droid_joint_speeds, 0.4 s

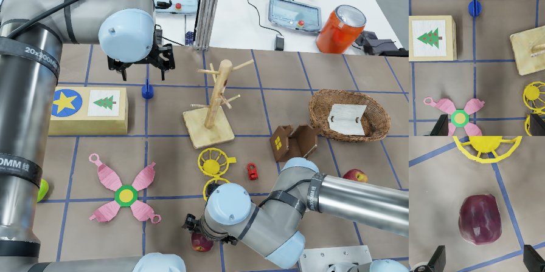R joints 144 -87 122 -125 -92 75, 160 62 122, 0 0 -100, -35 -94 0, 87. L joints -90 -88 -87 -91 87 -1, 494 232 386, 5 -5 -100, 2 -100 5, 88. Camera 1 199 954, 49 -16 -86, -8 -99 14

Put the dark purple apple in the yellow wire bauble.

[-0.03, 0.08, 0.04, -0.12, 0.00, -0.20, 0.00, 0.00, 0.00, 0.00, 0.00, 0.00, 0.00, 0.00]
